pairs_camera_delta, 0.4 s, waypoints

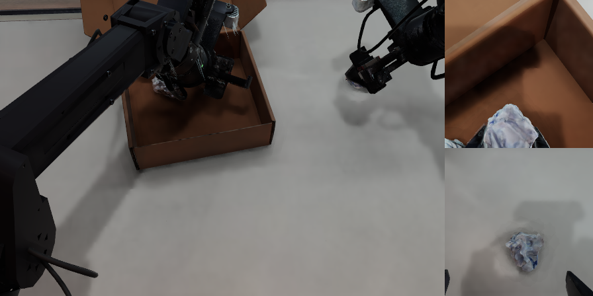R 224 -127 697, -31 10 94, 80 -50 32, 87. L -29 -110 740, 19 4 98, 92 33 -20, 30. Camera 600, 0 -53 -85

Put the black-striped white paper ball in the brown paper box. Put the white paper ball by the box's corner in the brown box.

R: position x=+11 y=+0 z=-4 rotation rx=-0.5 ry=-0.7 rz=-0.2 grip=+1 | L: position x=+2 y=+0 z=+7 rotation rx=-0.5 ry=+0.8 rz=+0.6 grip=-7
